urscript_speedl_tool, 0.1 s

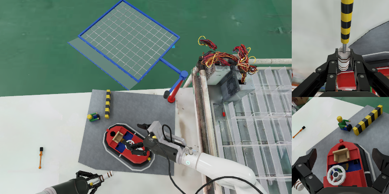R -40 763 115, -80 46 38, 56 35 75, 98. L -168 863 -74, 50 85 16, -44 8 90, 22. Camera 918, 4 94 34, 100 -4 0

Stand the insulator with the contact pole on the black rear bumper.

speedl(in_tool([0.002, -0.011, 0.005, 0.00, 0.00, 0.00]), a=5) # right
rq_move(4) # right
speedl(in_tool([-0.028, 0.029, -0.017, -0.10, -0.14, -0.78]), a=5) # left
rq_move(255) # left
